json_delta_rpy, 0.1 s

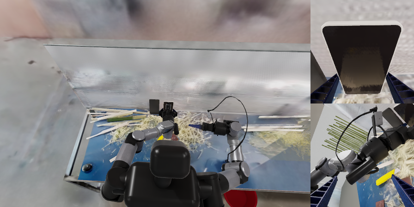R 415 -191 215, 21 97 -8, 47 -18 -86, 102. L 628 -43 73, 90 0 -43, 0 -100 0, 84. Camera -113 17 1261, 55 4 -83, 5 -100 -1

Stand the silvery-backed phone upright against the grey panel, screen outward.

{"right": {"grip": 1.00}, "left": {"position": {"x": 0.9, "y": 0.1, "z": 0.0}, "rotation": {"roll": 0.1, "pitch": 0.9, "yaw": 0.1}, "grip": 0.41}}
